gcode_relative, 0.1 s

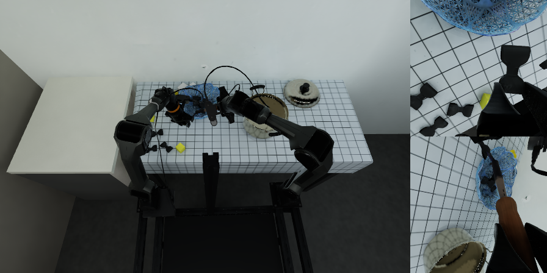R 321 -22 272, 54 21 -81, 77 27 58, 30. L 333 146 117, 0 -27 -96, -40 -88 25, 32. Camera -197 43 1008, 46 1 -89, -3 -100 -2

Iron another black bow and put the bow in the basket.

T1 G91 G1 X0.0 Y0.0 Z-0.5 A0.0 B0.0 C0.0 S0.0
T2 G91 G1 X0.0 Y0.0 Z0.0 A0.0 B0.0 C0.0 S0.0
